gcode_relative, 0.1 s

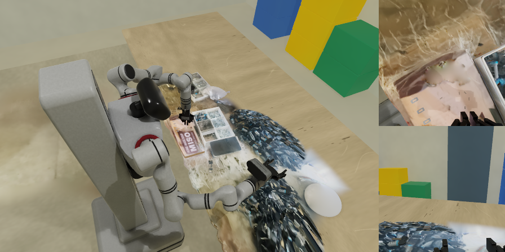R 522 -332 175, 93 25 -25, 26 -97 1, 63. L 283 180 44, 0 0 -100, 85 -52 0, 7. Camera -59 -686 1105, 25 60 -76, 92 -39 0

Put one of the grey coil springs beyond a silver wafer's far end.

T2 G91 G1 X1.5 Y0.9 Z-3.4 A0.0 B0.0 C0.4 S7.1
